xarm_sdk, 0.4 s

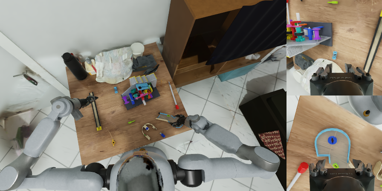R 327 -261 26, 30 41 -86, -69 72 10, 76. L 461 287 255, 43 -33 -84, -31 82 -48, 36. Camera 78 -21 1264, 36 -2 -93, -8 -100 -1
right.set_servo_cartesian([326.8, -261.3, 26.4, 173.2, 29.9, -139.9])
right.set_gripper_position(632)
left.set_servo_cartesian([461.3, 287.5, 254.5, -150.0, 14.3, -150.9])
left.set_gripper_position(300)

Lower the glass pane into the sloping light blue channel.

right.set_servo_cartesian([329.3, -257.4, 18.1, 173.2, 29.9, -140.0])
right.set_gripper_position(638)
left.set_gripper_position(305)
